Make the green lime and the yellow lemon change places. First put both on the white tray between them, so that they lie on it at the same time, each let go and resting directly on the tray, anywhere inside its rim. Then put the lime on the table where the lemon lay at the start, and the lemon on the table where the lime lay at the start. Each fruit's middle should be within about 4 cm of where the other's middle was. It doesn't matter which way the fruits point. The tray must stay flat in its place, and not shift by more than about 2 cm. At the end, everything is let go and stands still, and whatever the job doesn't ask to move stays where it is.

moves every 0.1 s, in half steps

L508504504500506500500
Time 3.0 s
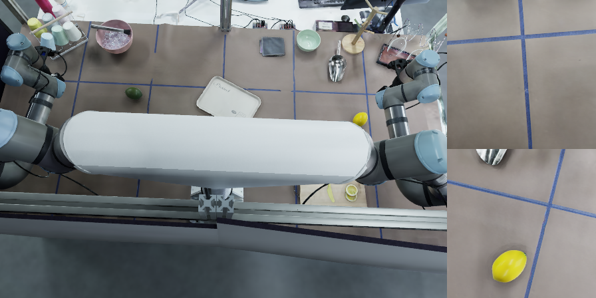C572 R698848427496600496598504521088 L305849437496600491599503487088

L529514519500524500500
L563530540500550500500
L606548561500582498500
L652568579500612498500
L695588586500636496500
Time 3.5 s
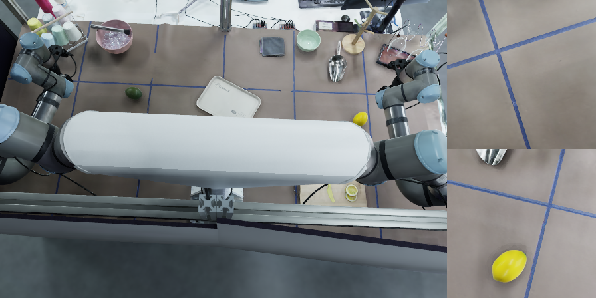C572 R698848427496600496598504521088 L316854443494600493591503459088

L733604584500654494500
L692584562500622494500
L712590551500628492500
L725592535500630490500
L743598524500634488500
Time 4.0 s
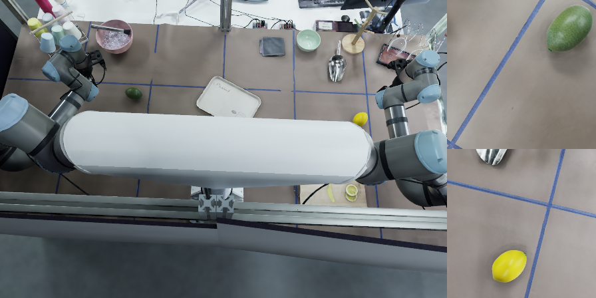C572 R698848427496600496598504521088 L347867453494600497543500410088

L696578512500606490500
L688572502500598488500
L664562493500584490500
L634550490500568490500
L596536493500548494500
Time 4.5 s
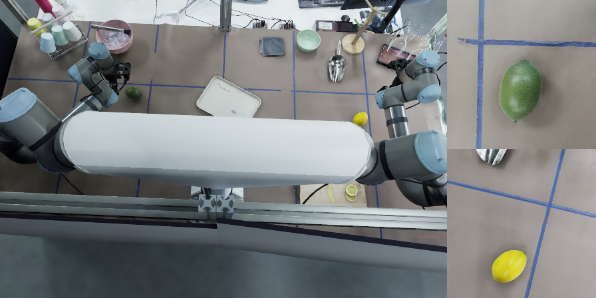C572 R698848427496600496598504521088 L374878453498600499494499400088

L560522494500530496500
L534512497500516498500
L518506499500508498500
L510502500
L506502500
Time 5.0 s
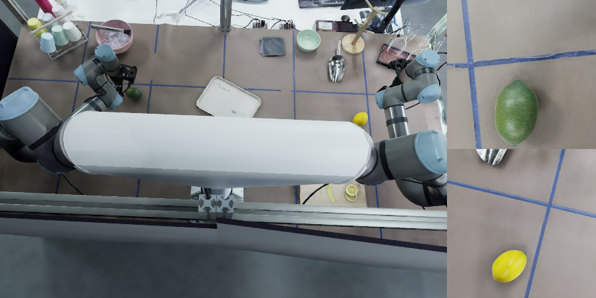C572 R698848427496600496598504521088 L379880453500600500484500401088

hold
hold
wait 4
R498504500
R496514498500506498500
R490528494500512498500
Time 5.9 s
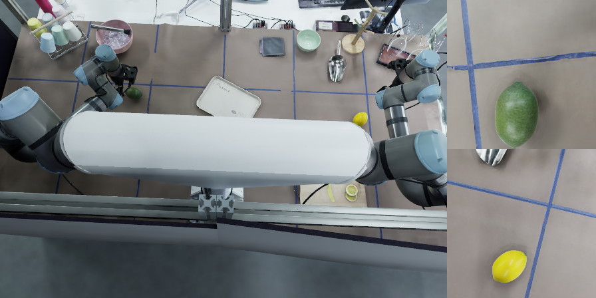C572 R698848427496600497598504521088 L380880453500600500484500401088

R484548487500520496500
R479564481500528494500
R473580475500534494500
R469590469500540492500
R463598463500544494500
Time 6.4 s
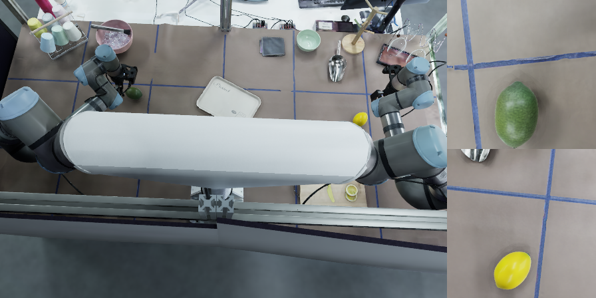C572 R695858424499600497600501506088 L380880453500600500484500401088

R461600457502548494500
R460600453502550496500
R458596449504550496500
R460588447504548498500
R462578447504544498500
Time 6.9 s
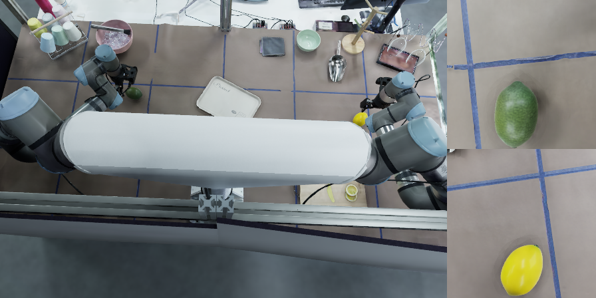C572 R689872418501600498598499481088 L380880453500600499484500401088

R466566451504538500500
R471552457502532500500
R479538467502524500500
R487524480502516500500
R492514488502508500500
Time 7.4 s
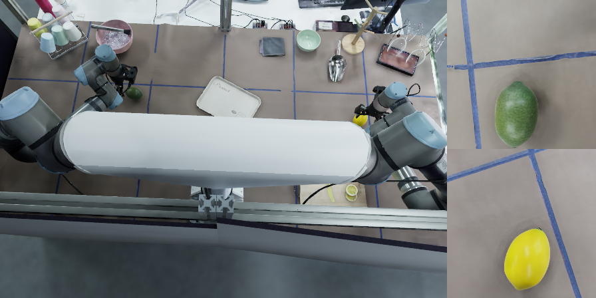C572 R685880412500600500594500466088 L380880453500600500484500401088

R496508494
R500504496
R500504498
hold
hold
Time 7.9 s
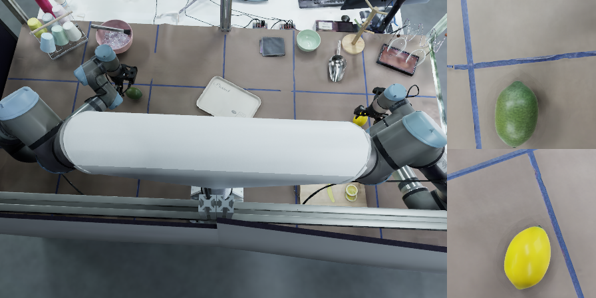C572 R684880411500600501594500465088 L380880453500600500484500401088

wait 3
R500506504498508500500 L504510504502504500500
R500512508498516500500 L510520508502506500500
R500518512498524500500 L514530512502510500500
R500518514500524502500 L518532513500510500500
R500522514500528502500 L520534513500512500500
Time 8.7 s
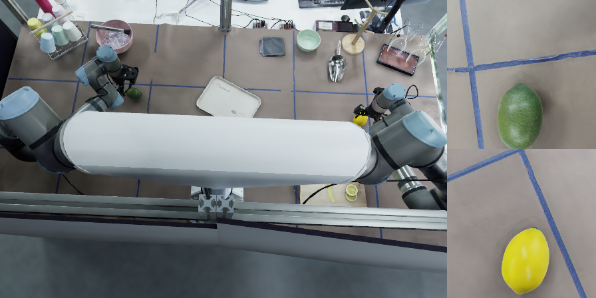C572 R685882412501600500591499458088 L381883454500600501481501402088

R497522516500528502500 L520536515500512500500
R497524518500530502500 L522540515500514500500
R497522516500528500500 L520536513500512500500
R497522516500528500500 L518540509500508500500
R497524516500530500500 L516542505
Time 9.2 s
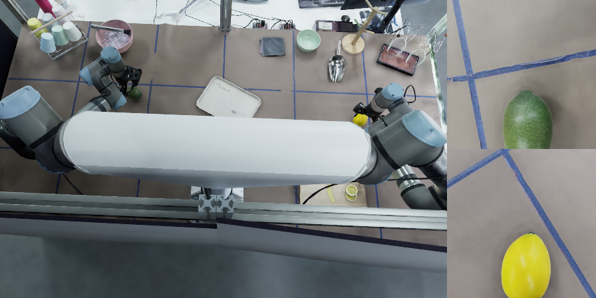C572 R685886414500600500583500445088 L383888456500600501475501403088

R497526518500532500500 L516546501
R497522516500526500500 L514540498
R499528516500520500500 L512536496
R504532514500512500500 L510530496
R506538514500506500500 L510528496
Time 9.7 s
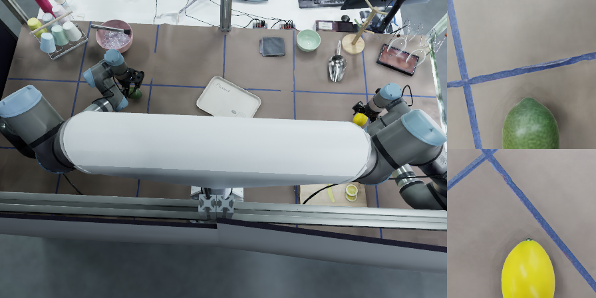C572 R685890416500600499576500435088 L385893456500600501474501403088

R508542514 L508526496
R508544514 L508526496
R508546514 L508526496
R508542512 L508526496
R506536510 L508524496
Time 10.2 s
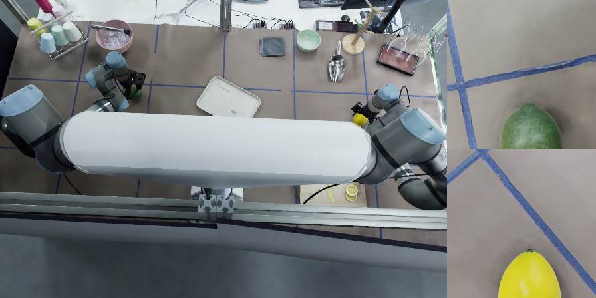C572 R686897418500600499575500434088 L386897456500600501474501403088

R502528508 L506522498
R500518506500500500460 L504516498498500500460
R498512504500500500460 L504512498498500500460
R498506502500500500460 L502508498500500500460
L504506496
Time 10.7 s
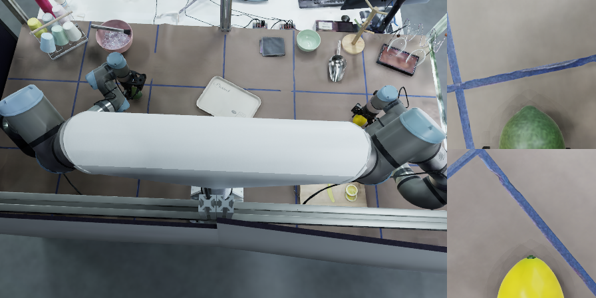C572 R687899419500600499575499434071 L386898456500600501474501403068

R498500502500500500467 L504504496500500500471
R498500502500500502482 L502504496500500502483
R498488502500500500485 L500494496498500502484
R498476502500500500485 L500484496498500502485
R498468502500500500485 L500472496498494500490
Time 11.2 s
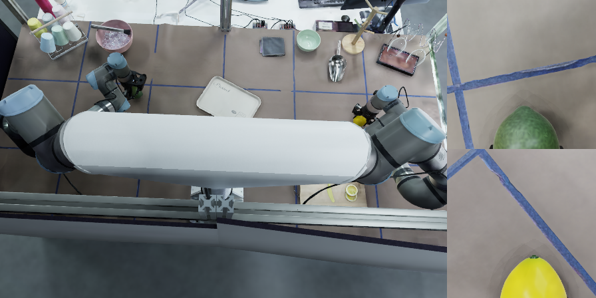C572 R687899419500600499575499434060 L387898456500600501474500403060

R500464502 L502460498500490500490
R500464500 L498454500500484500490
R500470500 L498462500500484500490
R500466500 L498462500500482500490
R500462500 L498464500500482500490
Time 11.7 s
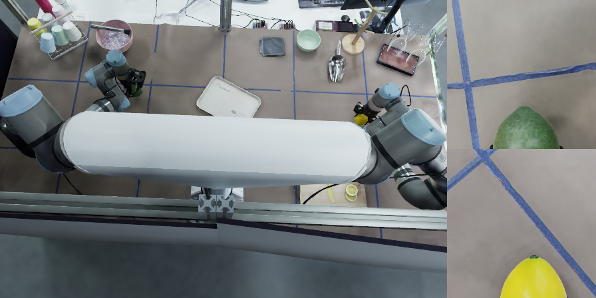C572 R687894419500600499575499434060 L387892456500600501481500402060

R500456500 L498462500500482500490
R500452500 L498460500500482500490
R500462500 L498470500500486500490
R500472500 L498478500500490500490
R500484500 L498488500500494500490
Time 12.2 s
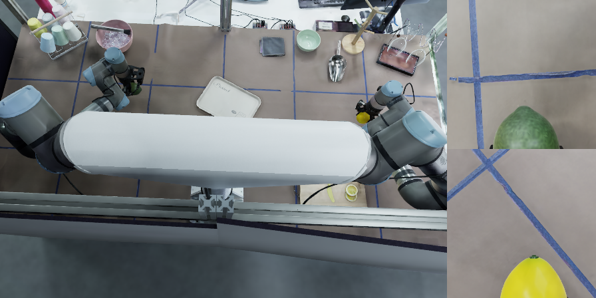C572 R687888419500600499575499434060 L387888456500600501489501401060

R500490500 L498492500
R500494500 L498496500
R500496500
hold
hold
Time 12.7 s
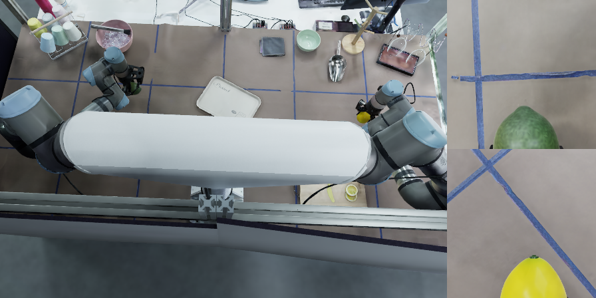C572 R687888419500600499575499434060 L387887456500600501490501401060

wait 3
L504502502500498500490
L518504509500494500490
L539508517500486500490
L567514528500478500490
L599522535500470502490
L629526542500460502490
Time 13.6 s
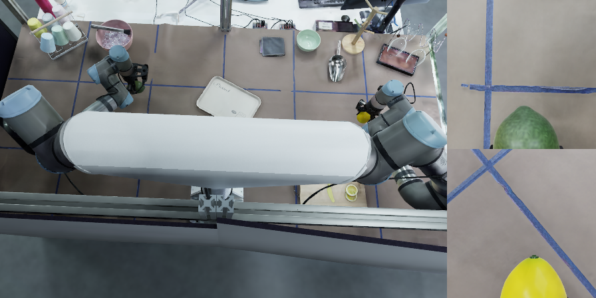C572 R687887419500600499575499434060 L393888459500600501498501400060

L657528547500452502490
L682526550500446502490
L707524549500440500490
L727520543500436500490
L745514536500432500490
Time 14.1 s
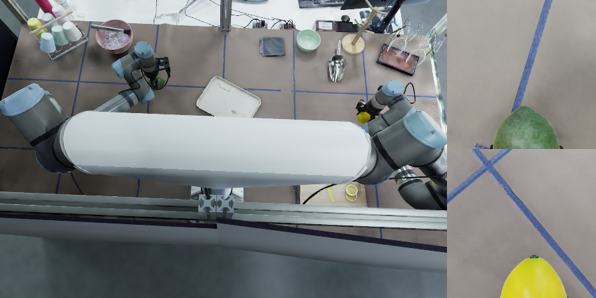C572 R687888419500600499575499434060 L420892467499600500527501404060

L757508528500430500490
L702504517500446500490
L706498509500444500490
L708492501500444500490
L724484493500440500490
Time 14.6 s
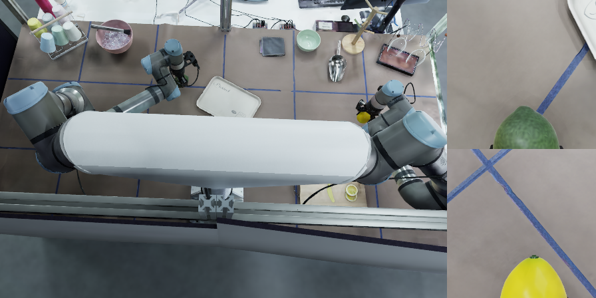C572 R687888419500600499575499434060 L453892470499600500556501417060

L735476488500438500490
L733472480500438498490
L721468473500442498490
L699466470500448498490
L673468470500456498490
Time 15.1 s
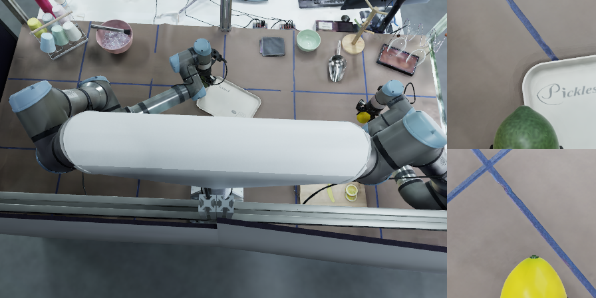C572 R687888419500600499575499434060 L485888467500600500579500438060

L639472472500464500490
L603478477500474500490
L567486484500484500490
L540492489500490500490
L524496493
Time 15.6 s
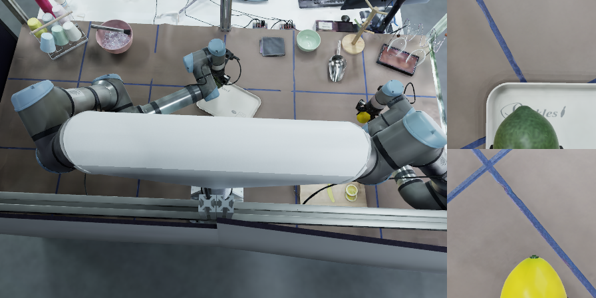C572 R687888419500600499575499434060 L499885465500600500586500449060

L514500494
L510500494
L508502494
L506500496
L504500496
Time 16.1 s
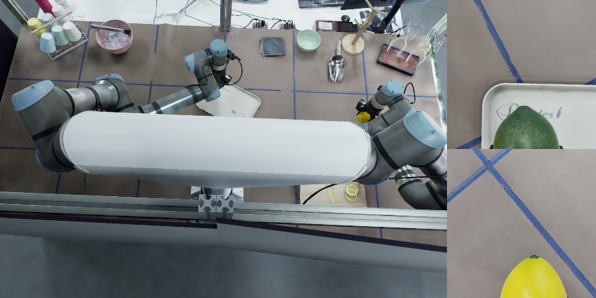C572 R687888419500600499575499434060 L501884464500600500587500450060

hold
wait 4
R484502511
R437508544500496498490
R359516585500492496490
R264526624498488494490
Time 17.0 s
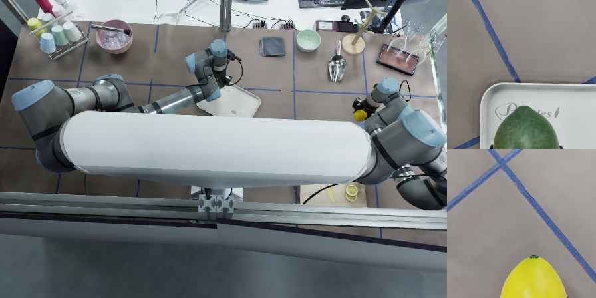C572 R680888424501600499576499435060 L501884464500600500587500450060

R286522607498490494490
R206526617498488494490
R269518581500490496490
R179520580500488496490
R246514554500490498490
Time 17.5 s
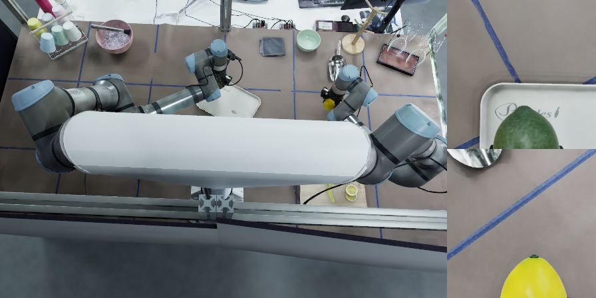C572 R641892440504600499580496440060 L501884464500600500587500450060

R152510541500488498490
R227506523500490500490
R294502511500492500490
R220494491502490502490
R280494487502492502490
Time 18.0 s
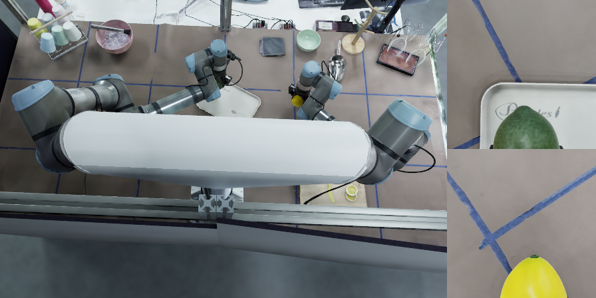C572 R601893444504600499583496444060 L501884464500600500587500450060

R183480460502490502490
R247482462502492502490
R188468434500492504490
R262472442500494504490
R232460421500494506490
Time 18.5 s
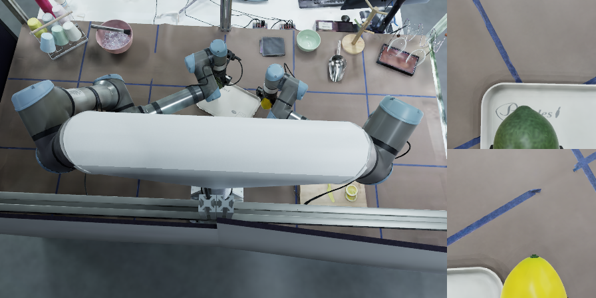C572 R560890437503600500585497447060 L501884464500600500587500450060

R302466436500494504490
R300460427500494504490
R336464435500496504490
R380472450
R423482467
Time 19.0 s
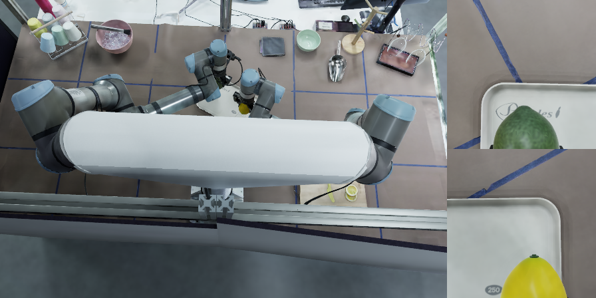C572 R533885428501600500586499450060 L501884464500600500587500450060

R457490481
R478494489
R488498494
R494498496
hold
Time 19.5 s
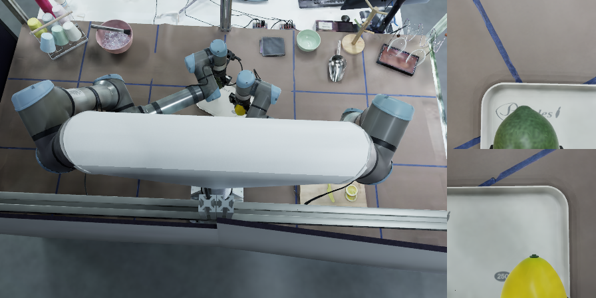C572 R529884426500600500586500450060 L501884464500600500587500450060

hold
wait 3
R500512500 L500512498
R500524498 L498522496
R498536496 L496534494
R500546494 L496542492
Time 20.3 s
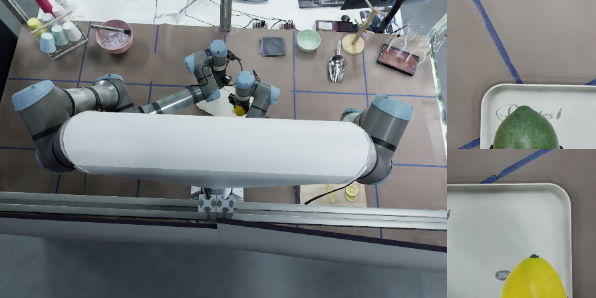C572 R528885426500600500586500450060 L501886464500600500587500450060

R500544494 L496540490
R500544494 L496542490
R500546492 L496544488
R500548492 L496546488
R500550492 L494548486
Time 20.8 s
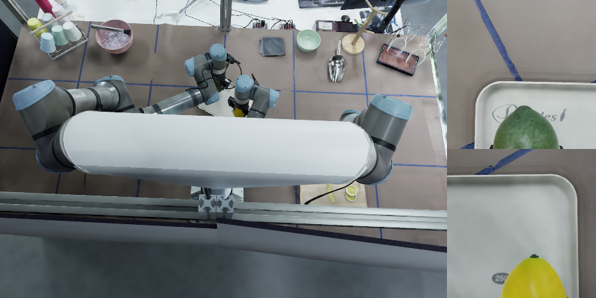C572 R528892425500600500586500450060 L500892463500600500587500450060

R500546492 L496542488
R502538494 L496536490
R502530496 L498530492
R504522498500500500528 L498522494500502500528
R504516500500500500528 L498516496500502500528
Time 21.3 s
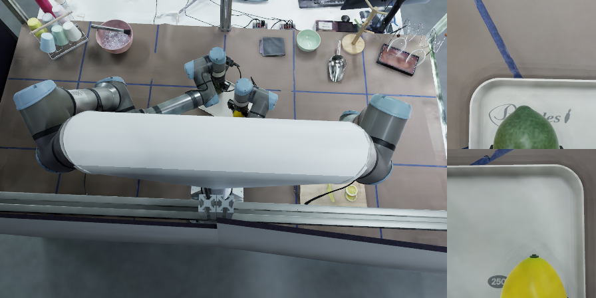C572 R527897424500600500587500450060 L500896463500600500587500450060

R504510500500500500528 L500510496500502500528
R504508500500500500528 L498508496498500500528
R504506500500500500524 L498506496498500500519
R504504500500500500508 L500506494
R504492500 L500492496
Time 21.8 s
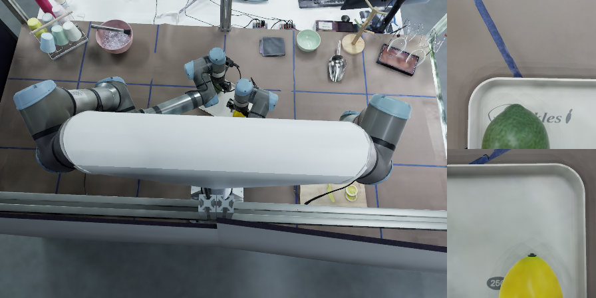C572 R527897424500600500587500450088 L500897462500600500587500450087

R502478500 L500478496
R502466500 L500466498
R500454500 L500456500
R502452502 L498452502
R500450502 L498448506
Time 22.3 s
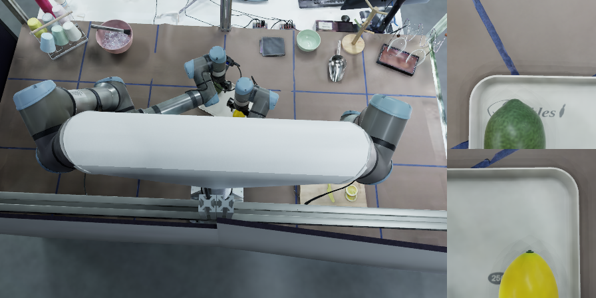C572 R528893423500600500587500450088 L500893461500600499586499450087

R500448502 L498448504
R500448504 L498448504
R500446504 L496446504
R500446504 L496448504
R498458504 L496460506
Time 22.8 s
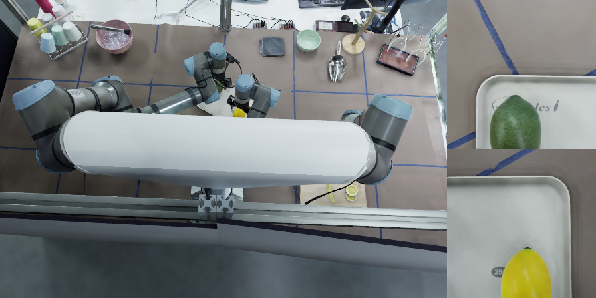C572 R528886423500600500587500450088 L500886461500600499586499450087

R498468504 L496472506
R498480502 L498482506
R498486502 L498490504
R498490502 L498492504
R498492504 L498494504
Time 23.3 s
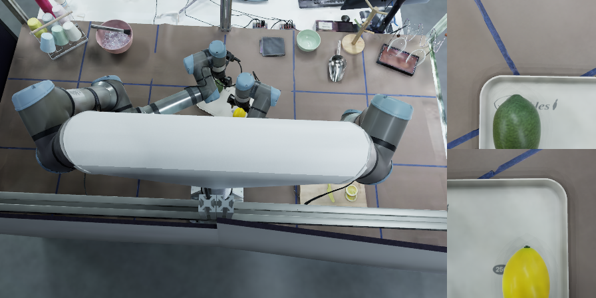C572 R528884423500600500587500450088 L500883462500600499586500450087

R498494504 L498496504
R498496502
hold
hold
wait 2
L443486526
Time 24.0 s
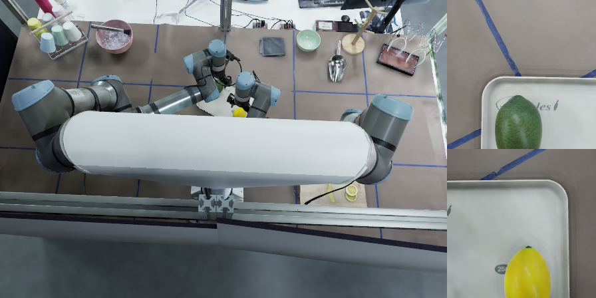C572 R528883424500600500587500450088 L500883462500600500587500450087

L315442576
L319442574
L219400597
L276418571
L274412561
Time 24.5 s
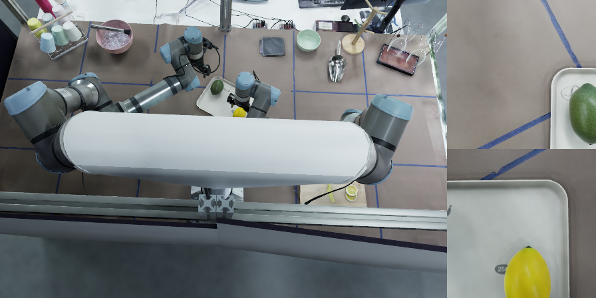C572 R528883424500600500587500450088 L470873474500600500586500450087

L343434537
L397456521
L442474510
L472486505
L488492502
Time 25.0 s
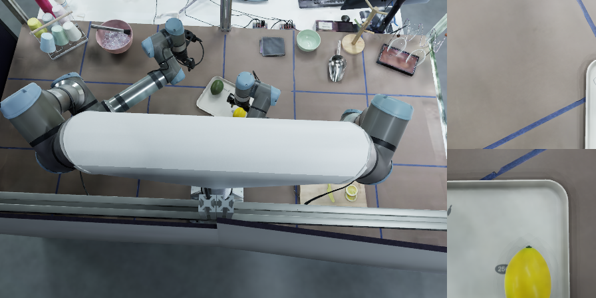C572 R528883424500600500587500450088 L454867477500600500587500450087

L496496500
hold
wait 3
R492500510
R467504535
R432508568
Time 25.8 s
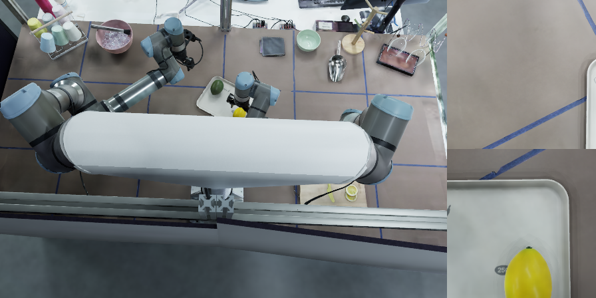C572 R527884425500600500586500450088 L454866477500600499587500450087

R392504607
R363498638
R345486653
R345472655
R359464640
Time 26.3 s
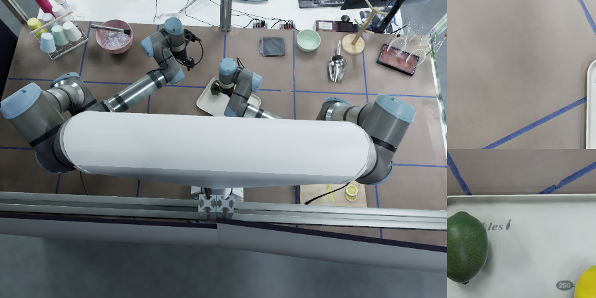C572 R507884443500600500587500450088 L454866477500600499587500450087

R390464609
R428470574
R457478545
R477484525
R487490516
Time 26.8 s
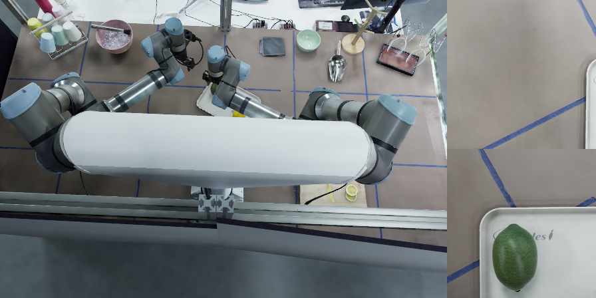C572 R497881454500600500586500450088 L454866477500600499587500450087

R494492510
R496494506
R498496504
hold
hold
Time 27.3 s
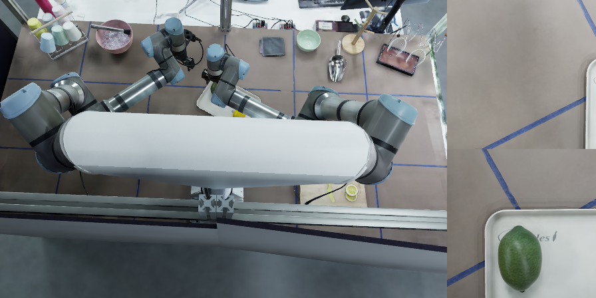C572 R496880455500600500587500450088 L454866477500600499586500450087

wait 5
R502502498
hold
hold
hold
hold
R500510506
R498520512
R495530520500498498500
R493534524
R491536528
R491536530
